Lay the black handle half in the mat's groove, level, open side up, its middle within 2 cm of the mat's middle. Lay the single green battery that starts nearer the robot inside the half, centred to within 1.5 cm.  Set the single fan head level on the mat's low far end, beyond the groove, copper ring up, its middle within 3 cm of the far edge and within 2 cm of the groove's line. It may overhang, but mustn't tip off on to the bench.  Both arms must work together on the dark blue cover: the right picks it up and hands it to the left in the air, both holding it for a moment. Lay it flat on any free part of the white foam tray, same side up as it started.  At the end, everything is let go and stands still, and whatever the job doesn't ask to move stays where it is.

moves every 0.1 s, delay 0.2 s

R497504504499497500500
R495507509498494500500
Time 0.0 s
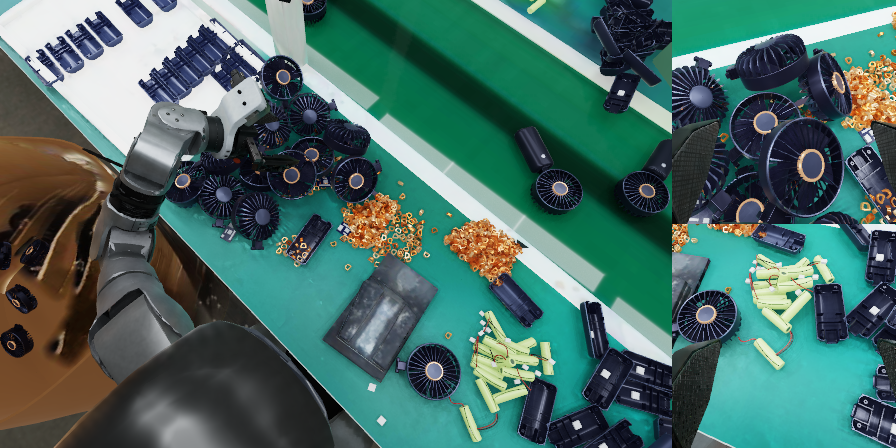C571 R559633213529559575591506460083e511624165 L483636332575560529540494409082e430626287

R493510512497492499500
R493510512497491499500
R494508511497492498500
R494508511497492499500
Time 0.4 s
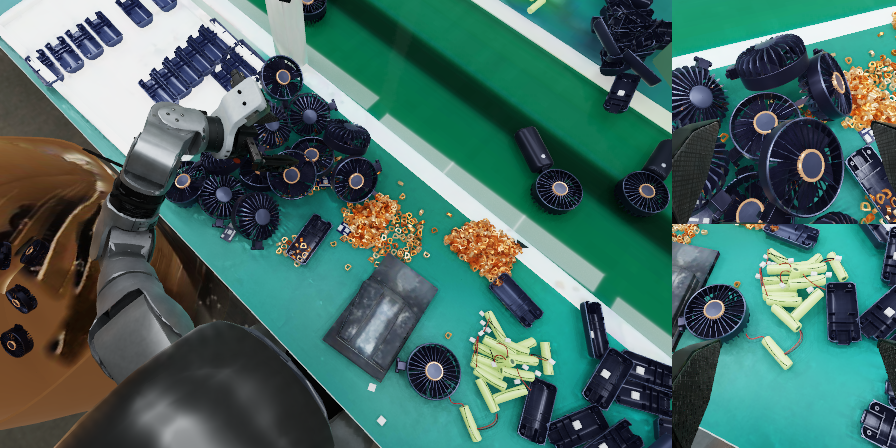C571 R557635215524560576594506466083e512625166 L483636332575560529540494409082e430626287

R494508512497491498500
R493509513497490498500
R493509513497490498500
R495507511497492498500
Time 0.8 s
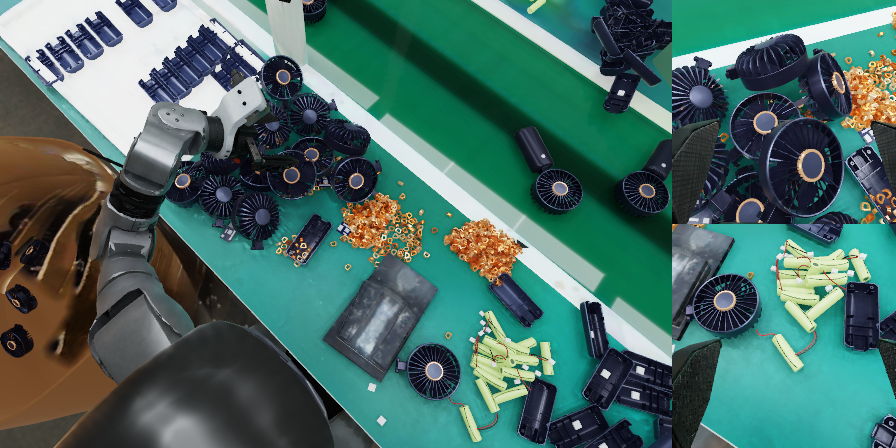C571 R554639219517563576597505474083e512625166 L483636332575560529540494409082e430626287

R495507511497492498500
R494508511497491498500e506494498
R493509513497490498500e507494498
R492509514498490499500
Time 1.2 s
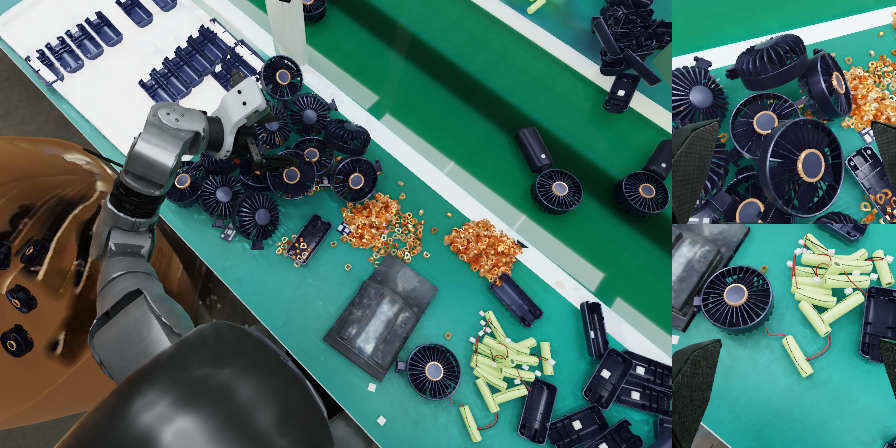C571 R552642222510565575599503483083e514624166 L483636332575560529540494409082e430626287

R493507511499492500500
R494507510498492499500
R494508511497492498500
R494509513497491498500
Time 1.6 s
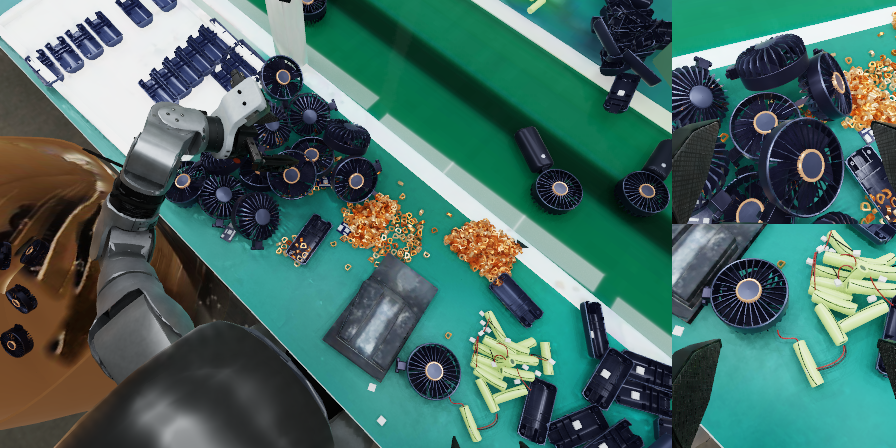C571 R550645226503567574600503494083e516623166 L483636332575560529540494409082e430626287

R493509513497491499500
R495507510498492499500
R495507509498493499500
R496507509498493498500
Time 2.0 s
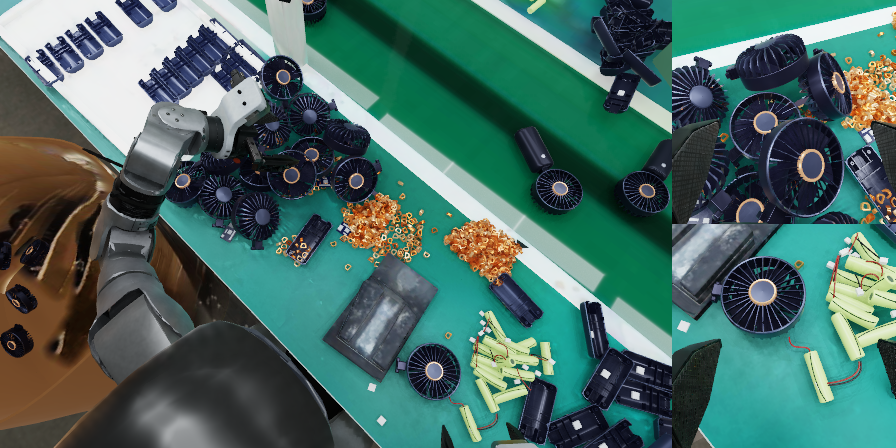C571 R547648230496570572600502504083e519623167 L483636332575560529540494409082e430626287

R495507510498492498500
R496507509498493499500
R496506509498494499500
R497505508498494499500
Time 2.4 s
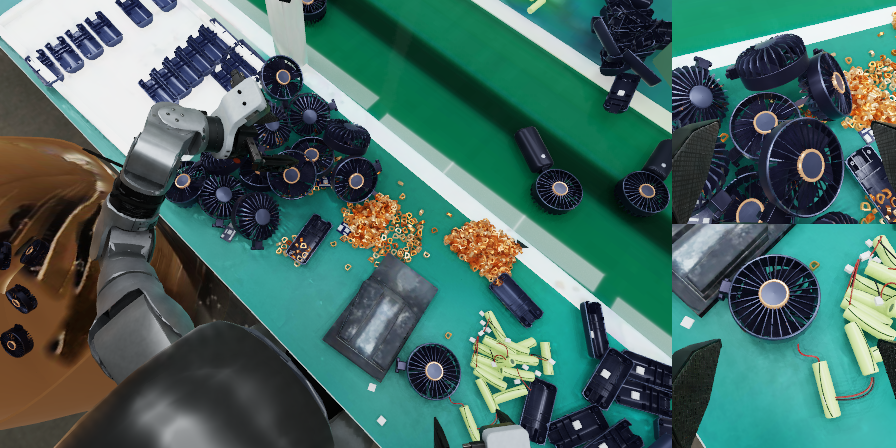C571 R545651233490571569599502512083e522623168 L483636332575560529540494409082e430626287

R497504506499495498500
R498504505499496498500
R498503506500496498500e507495501
R498502506499496499500e508495502
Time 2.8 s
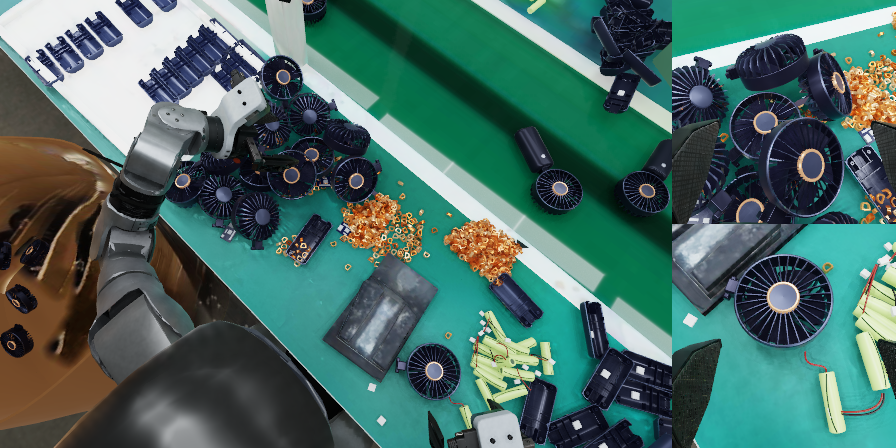C571 R544653235486573567598502518083e524622170 L483636332575560529540494409082e430626287

R498501506500496499500
R497501507500497500500
R498502506500497499500
R499502505499497499500
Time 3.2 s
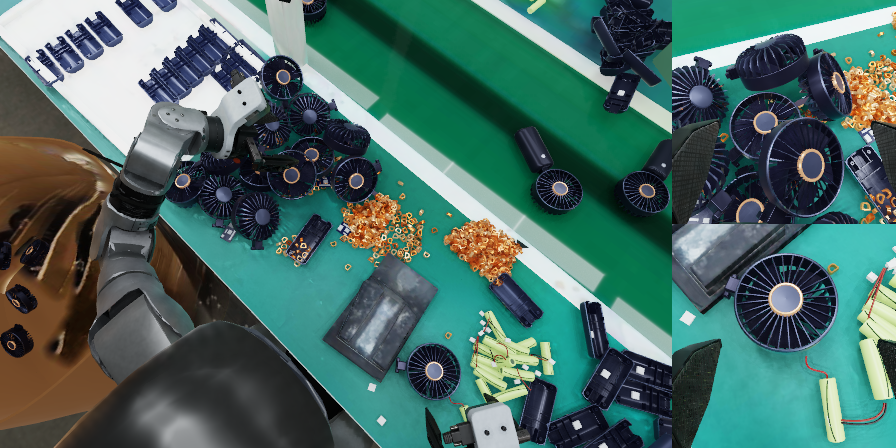C571 R543655236484574565598501522083e526622170 L483636332575560529540494409082e430626287

R499502505499497499500
R499501505500496498500
R499501505500496498500
R500501505500496498500
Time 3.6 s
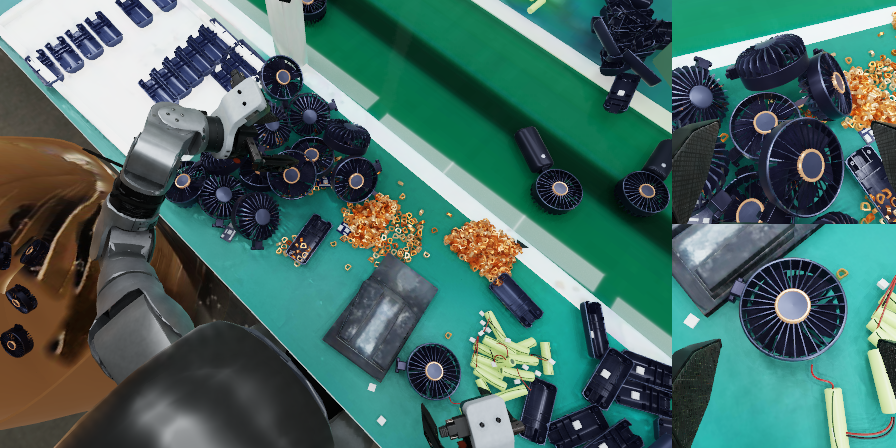C571 R542656238481574564597503525083e528622171 L483636332575560529540494409082e430626287

R500501506499497498500
R499502505499497499500
R500501504
R501500502
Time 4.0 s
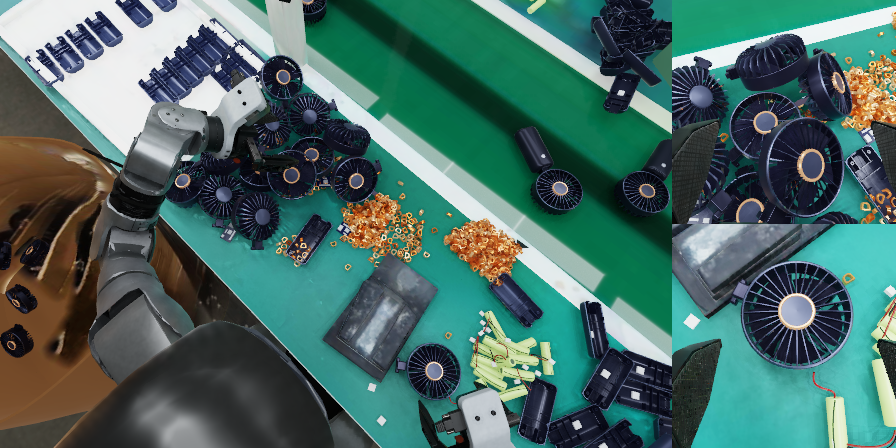C571 R541657239479575563596502529083e529622172 L483636332575560529540494409082e430626287

R502498502
R502497502
R502497502
R502497502
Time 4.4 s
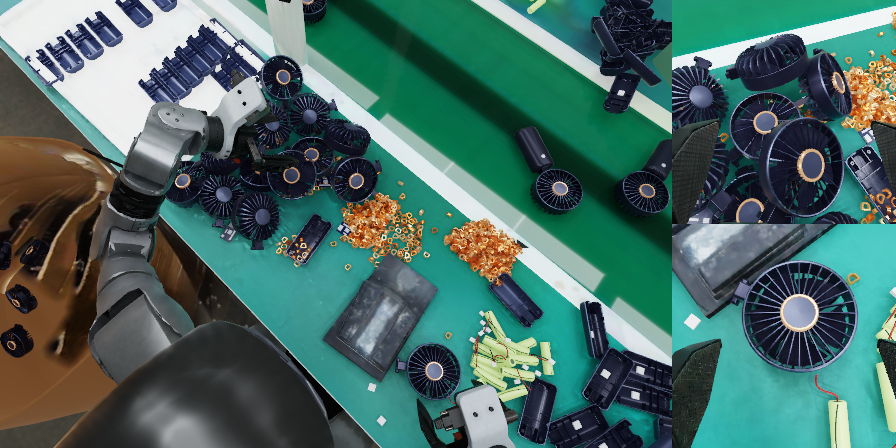C571 R541657240478575562596503529083e530622173 L483636332575560529540494409082e430626287

R501498501
hold
hold
R501505500497499498500
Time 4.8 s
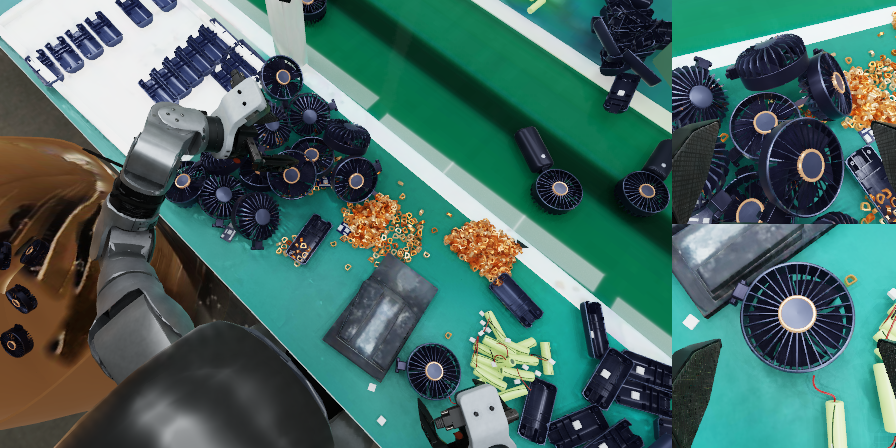C571 R541657240479575562595502530083e530622173 L483636332575560529540494409082e430626287

R501511500494500497500
R500516499492500497500
R499517498491500498500
R500516498492500498500
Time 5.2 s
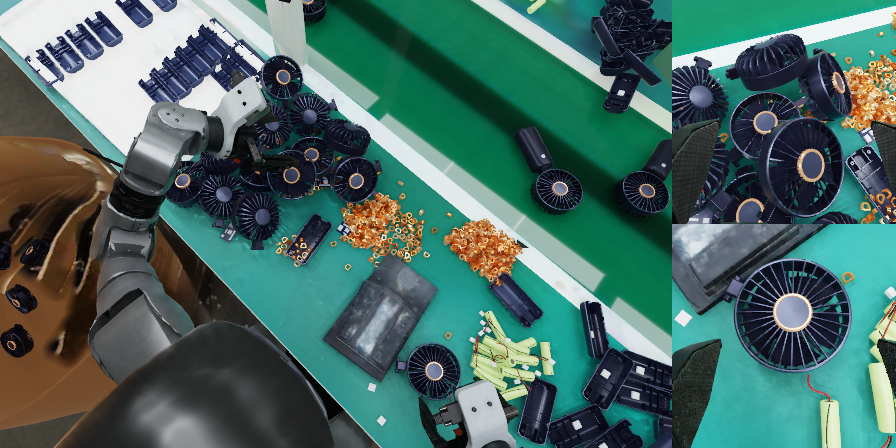C571 R542659240481578559595500530083e531622174 L483636332575560529540494409082e430626287

R499512498494500499500
R499511498496501500500
R500510499
R500511500
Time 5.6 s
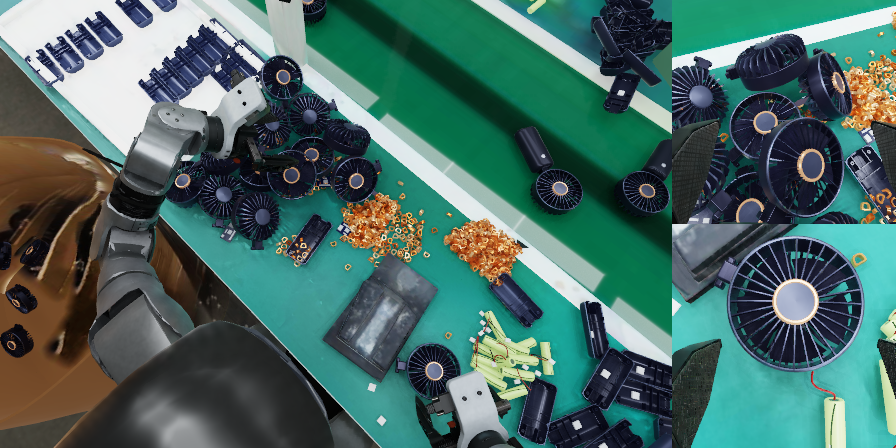C571 R541663240482583553595500531083e533622176 L483636332575560529540494409082e430626287

R499510500
R499509501
R500508501
R499507501
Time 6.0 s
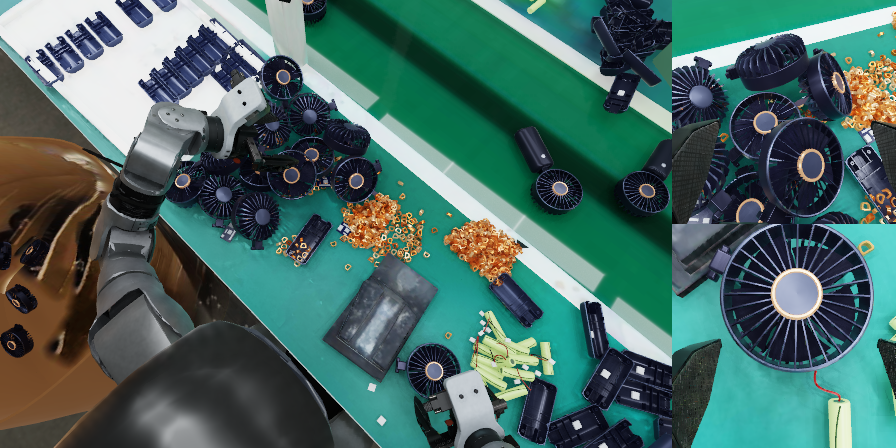C571 R542666240483584552595500530083e533623177 L483636332575560529540494409082e430626287

R498506503
R498505504
R497505505
R498505504
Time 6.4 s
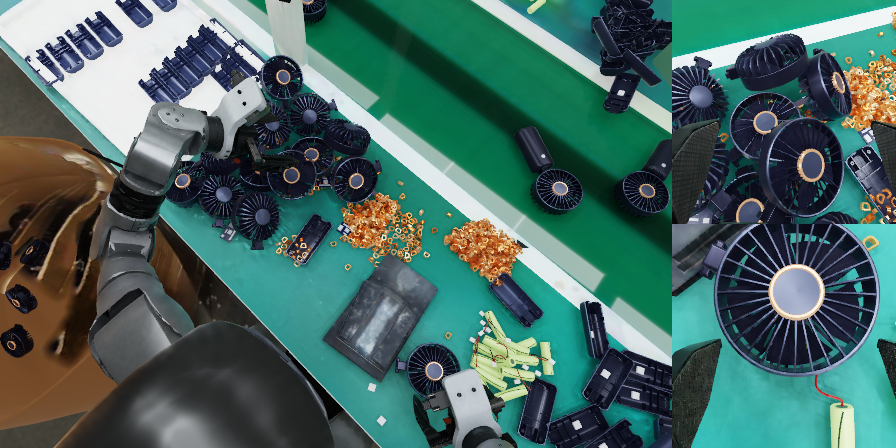C571 R541668240483584552595500530083e533624177 L483636332575560529540494409082e430626287

R498504503
R498503503
R498502504
R497502505
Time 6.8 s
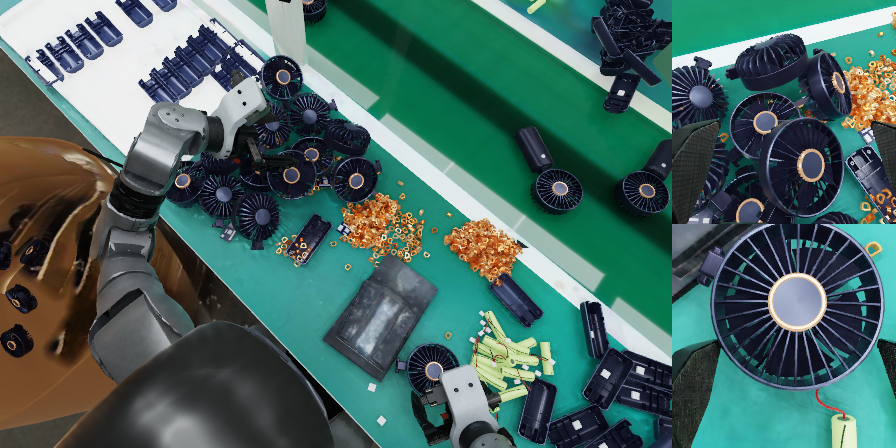C571 R541669242483584552595500531083e533625178 L483636332575560529540494409082e430626287

R497502505
R497502505
R497501504
R497501502
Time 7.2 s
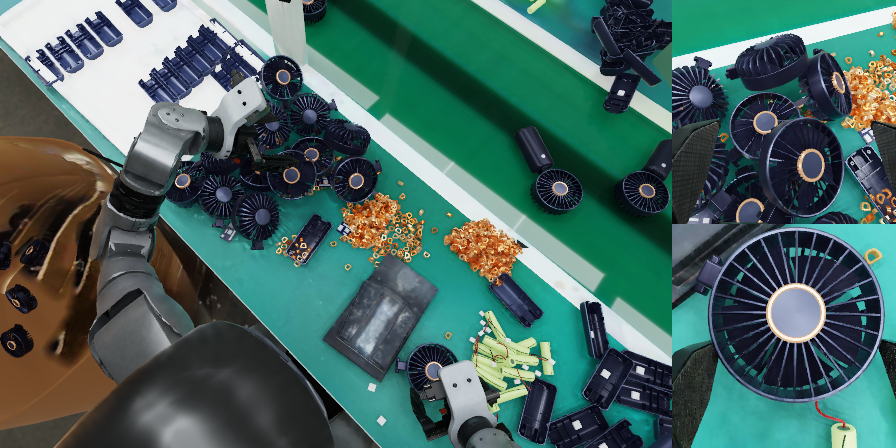C571 R541669243483584552595500530083e533625179 L483636332575560529540494409082e430626287

R498501501499500501482
R498500502500499501482
R498500502500499501488
R498501501500500500488
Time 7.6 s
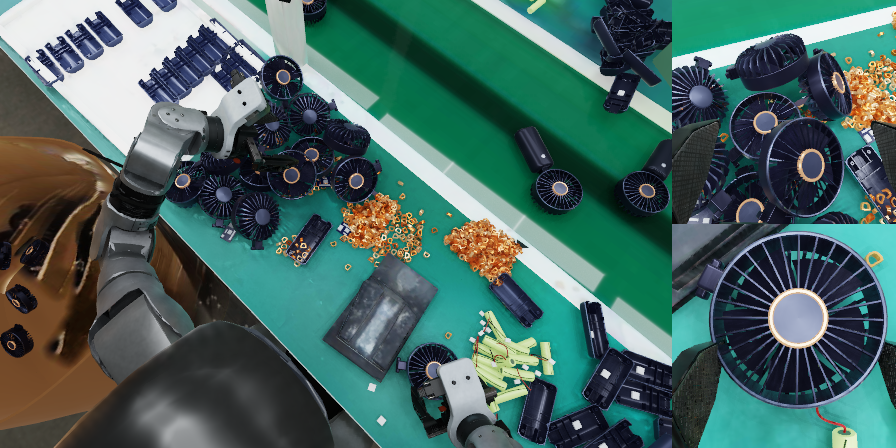C571 R541669244483584551595501530078e534626180 L483636332575560529540494409082e430626287

R498500501500500500488
hold
hold
hold
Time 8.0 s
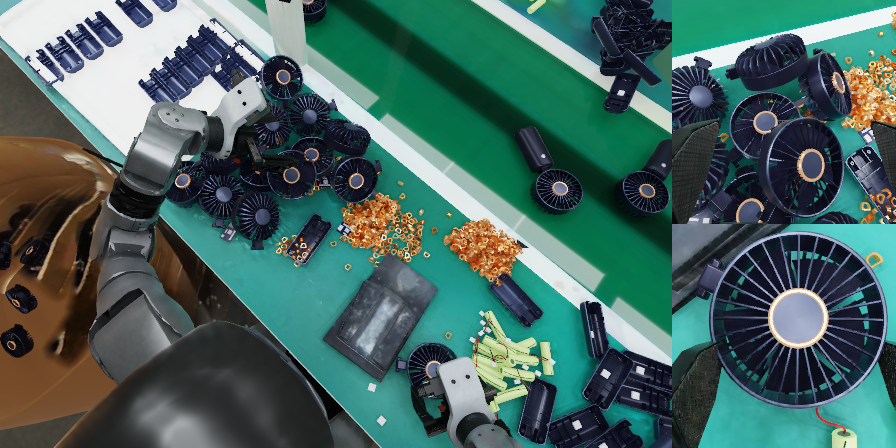C571 R541669244483584551595501530078e534626180 L483636332575560529540494409082e430626287

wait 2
R500487500
R500474500
R501474505
R501482510
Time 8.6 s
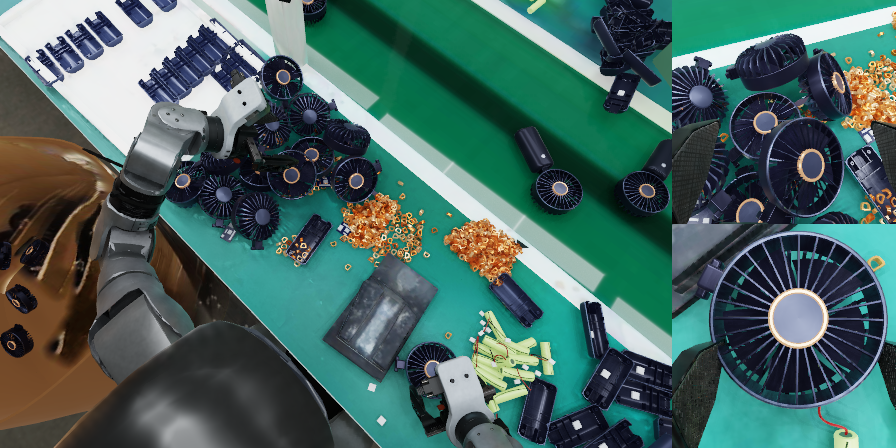C571 R540667244483584551595501530078e534626181 L483636332575560529540494409082e430626287

R499490512
R498493512
R498493512
R499494510
